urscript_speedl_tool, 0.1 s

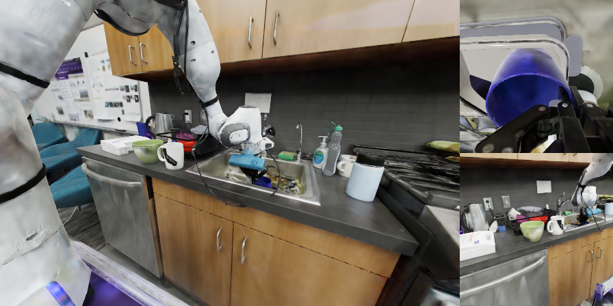R 124 313 609, 17 96 20, -87 5 50, 6. Camera 422, 1 28 96, 100 -3 0

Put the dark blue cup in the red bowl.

speedl(in_tool([-0.010, 0.012, -0.168, 0.00, 0.00, 0.00]), a=5)
rq_move(254)
